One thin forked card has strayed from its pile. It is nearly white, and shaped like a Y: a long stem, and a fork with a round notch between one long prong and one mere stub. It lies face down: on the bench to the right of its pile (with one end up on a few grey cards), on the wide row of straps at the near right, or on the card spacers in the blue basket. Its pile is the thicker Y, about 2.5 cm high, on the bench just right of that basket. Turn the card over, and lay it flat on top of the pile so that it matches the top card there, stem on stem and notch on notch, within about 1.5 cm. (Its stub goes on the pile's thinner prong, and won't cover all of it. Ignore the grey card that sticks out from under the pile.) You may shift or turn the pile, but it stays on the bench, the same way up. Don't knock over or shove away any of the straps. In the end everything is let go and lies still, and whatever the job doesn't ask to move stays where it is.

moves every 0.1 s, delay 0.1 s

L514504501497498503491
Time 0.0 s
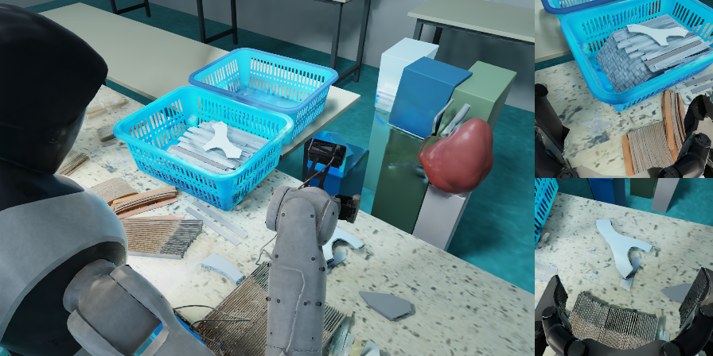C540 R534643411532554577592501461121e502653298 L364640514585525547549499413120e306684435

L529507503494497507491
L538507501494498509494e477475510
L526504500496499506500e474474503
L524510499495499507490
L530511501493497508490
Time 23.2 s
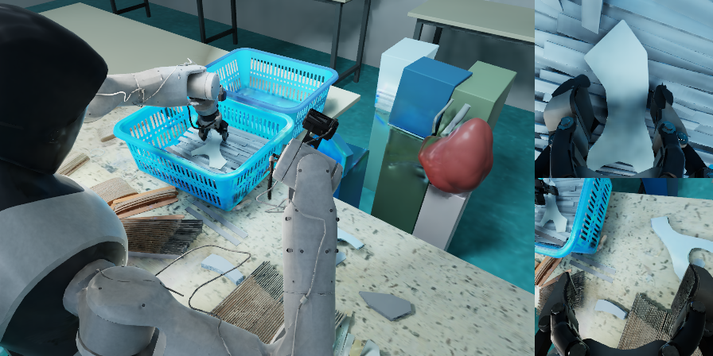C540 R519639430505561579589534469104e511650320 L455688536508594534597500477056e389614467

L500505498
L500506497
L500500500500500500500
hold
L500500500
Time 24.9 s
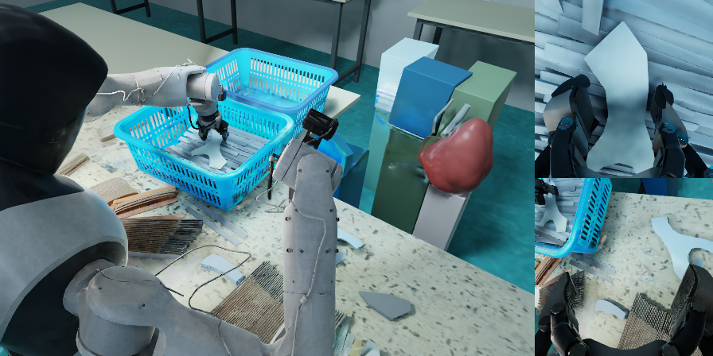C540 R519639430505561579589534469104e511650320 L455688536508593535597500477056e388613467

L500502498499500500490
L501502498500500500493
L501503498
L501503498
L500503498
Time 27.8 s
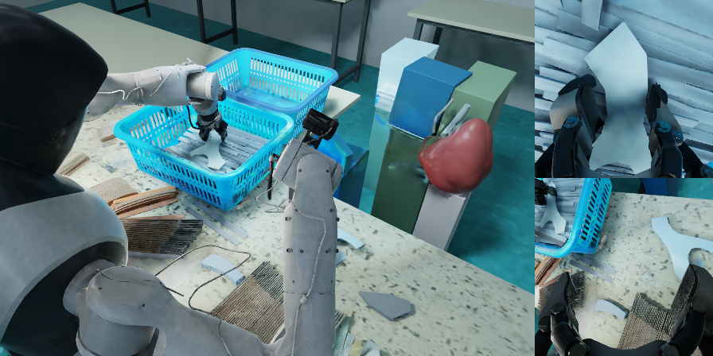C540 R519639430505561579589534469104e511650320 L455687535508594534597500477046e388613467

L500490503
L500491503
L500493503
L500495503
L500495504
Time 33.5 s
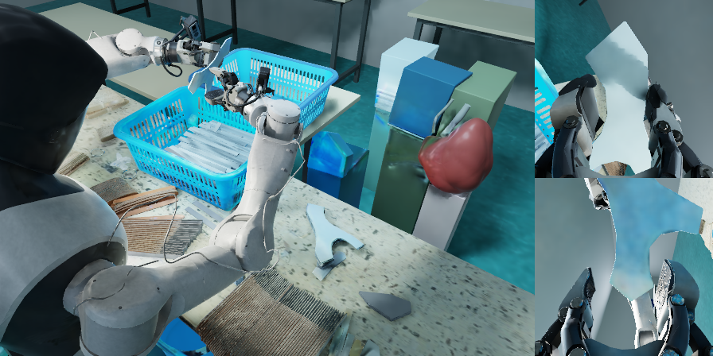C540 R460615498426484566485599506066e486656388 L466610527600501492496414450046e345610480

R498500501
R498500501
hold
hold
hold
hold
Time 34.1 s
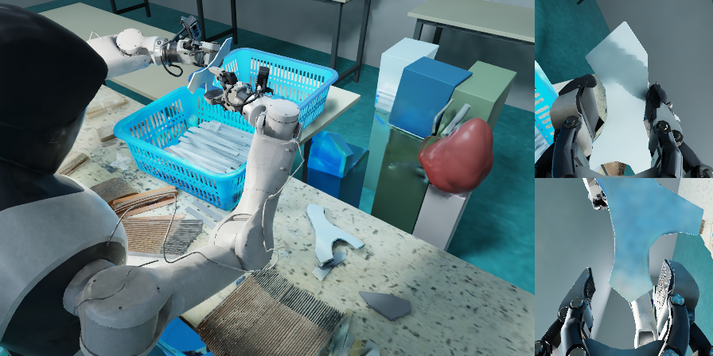C540 R460615499426484566485599506066e485656389 L466609527600500491496414450046e345610480

hold
R494501503503500499500
R490501506505501498500
R489503507504501499500
R492502506
R494501505
R496500505
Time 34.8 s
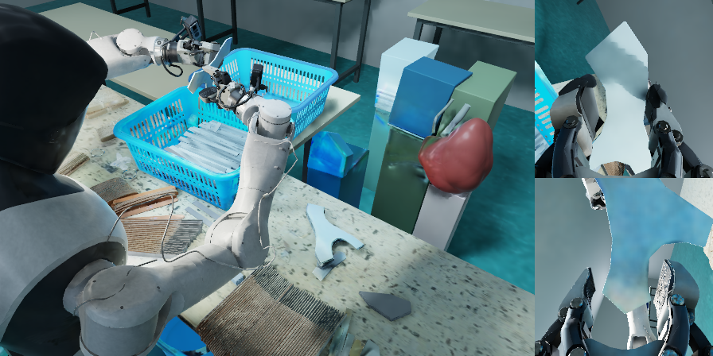C540 R455615502427482566487598512066e483656390 L466609527600500491496414450046e345610480

R496499504
R496499504
R496500504
R497500503
R498500502
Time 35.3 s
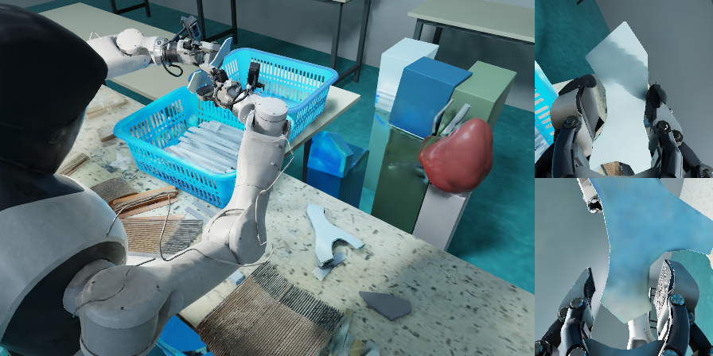C540 R453614503427482566487598512066e482655391 L466609527600500491496414450046e345610480

R500500501500500500471
R500500500500500500471
R501499499500500500483
R501499499500500500483
R501499499500500500483
R500500500
R500500500
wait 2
L500500500500500500521
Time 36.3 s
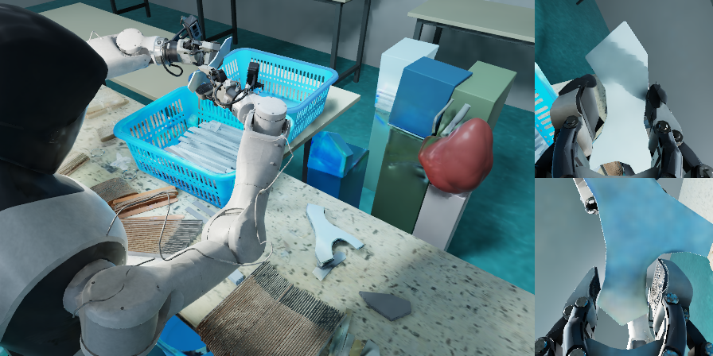C540 R453615504427482566487598512055e481655392 L466609527600500491495414450045e345610480

L500500500500500500521
L500500500500500500514
hold
hold
hold
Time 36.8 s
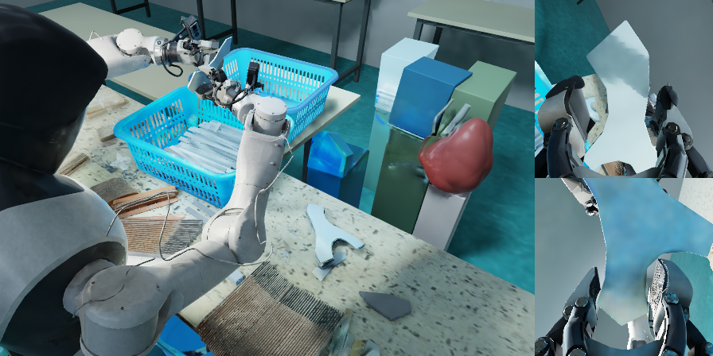C540 R453615504427482566487598512055e481655392 L466609527600500491496414450066e345610480

hold
L491499501500500500511
L482499501500500500511
L478498503500499499518
L481498502500500499512
L487499501500500500507
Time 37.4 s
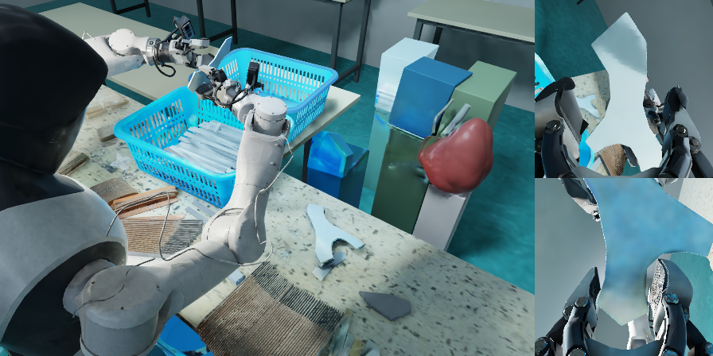C540 R453614504427482566487598512055e481655392 L460609527600500491495413450084e340611479

L489499501500500500510
L490499501501500500510
L491499502501500500506
L493498501
L495498500
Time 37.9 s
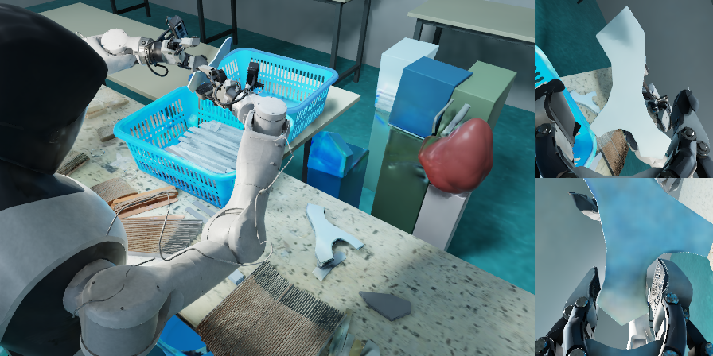C540 R453614504427482566487598512055e481655392 L455610528600500490495414450096e336611479

L495498500500499500506
L494499500500500500506
L494498501
L494498502
L496498502
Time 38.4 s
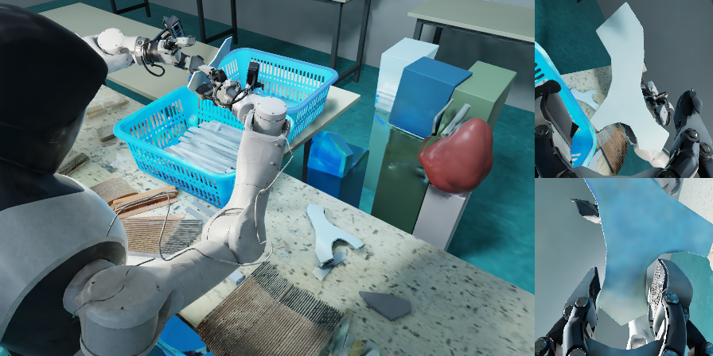C540 R453614504427482566487598512055e482655392 L452610528600501490496413450102e334611479

L498498501
hold
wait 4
R510509492498499495490
R519519485497499489490
R523521484497499488490
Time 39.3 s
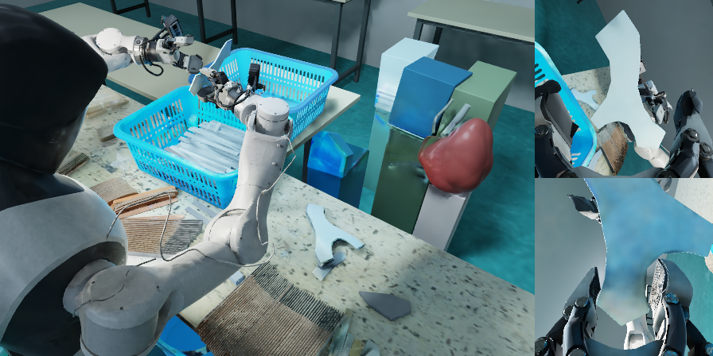C540 R455617502425487565492599511055e483654390 L451609528600500490495414450102e333611479

R521521484496499488490
R523522484496499487490
R522521484496499488490
R522521484496499488490
R523523483496499487490
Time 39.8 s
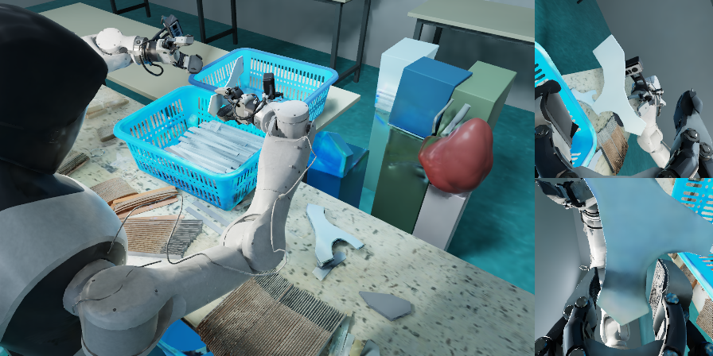C540 R466628493423508563513599504055e492652384 L451609528600500490495414450102e333611479

R522521484497499488490
R522521483497499488490
R523522483496499487490
R522520484496499488490
R522520484497499488490e514488485
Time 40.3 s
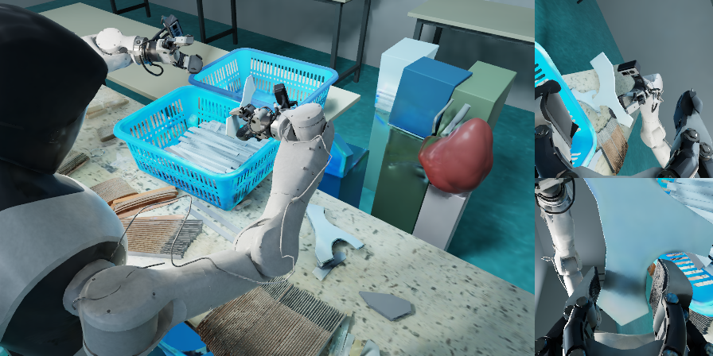C540 R478640484425529560535594499055e498649378 L451609528600500490495414450102e333611479

R524523483496499487490e514488483
R524523483496500487490
R522521483496499488490
R522522482496499487490
R522520484496499488490
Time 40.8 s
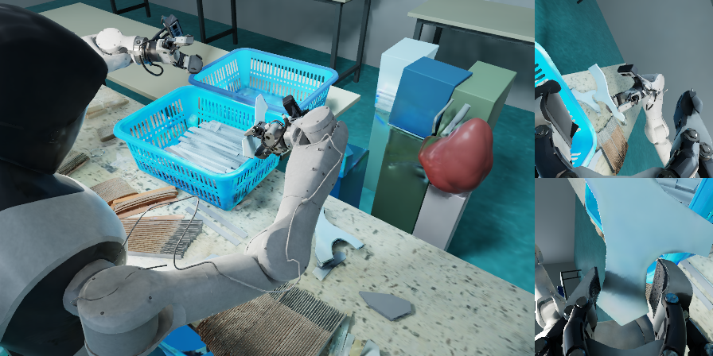C540 R490652475434550556557582494055e504644370 L451609528600500490495414450102e333611479

R522521483496499488490e510489485
R523522482496499488490e510488483
R524522482496499487490
R522522483496499488490
R522522482496499488490
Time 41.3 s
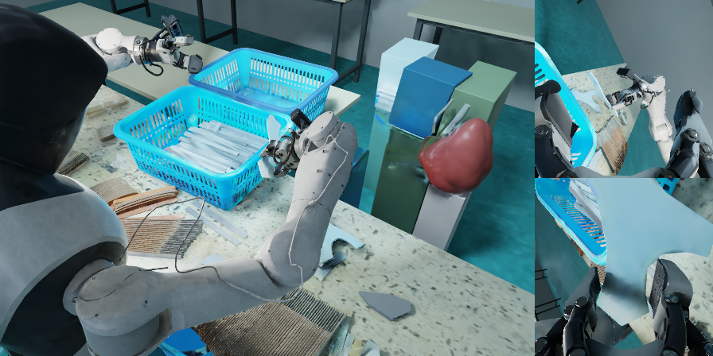C540 R500662467444565551572569491055e507640364 L451609528600500490495414450102e333611479

R520520483497499489490e507491485
R520519484497499489490e507489485
R524521482496499487490
R518516486497499490490
R517516487497499491490
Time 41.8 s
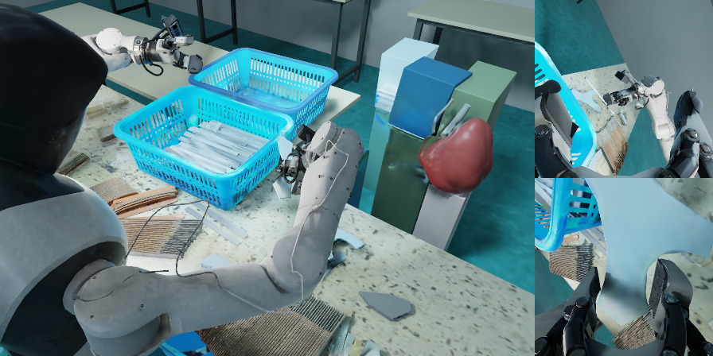C540 R511673458458578546585552489055e510638358 L451609528600500490495414450102e333611479

R521520484497499488490
R514514488498500492490e503490489
R512513489497499493490e503488491
R519517485496499489490
R522519484497499489490
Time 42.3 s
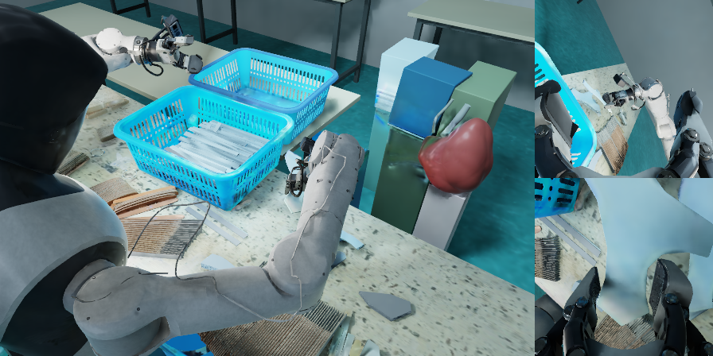C540 R521682451473587541593534488055e512635352 L451609528600500490495414450102e333611479

R519518485497499490490
R517517486497499491490
R516516487497499491490
R515515488497499492490e502493491
R513514488498499493490e501492492
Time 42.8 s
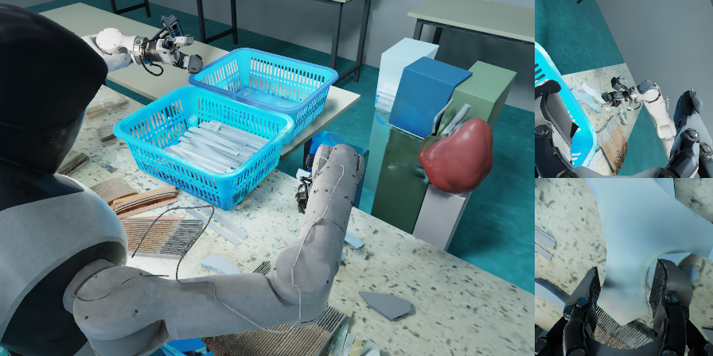C540 R529690445486592536598519489055e513635348 L451609528600500490495414450102e333611479

R514512488498500493490
R513513489498500493490
R510513492498499494490
R508514493498499495490
R507514493498500496490
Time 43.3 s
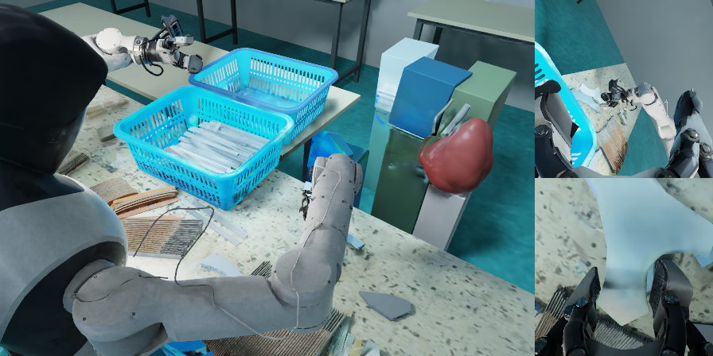C540 R536696440497594533599507489055e513634345 L451609528600500490495414450102e333611479

R507514493498500496490
R506514495499500497490
R503513496
R502509496
R501508498
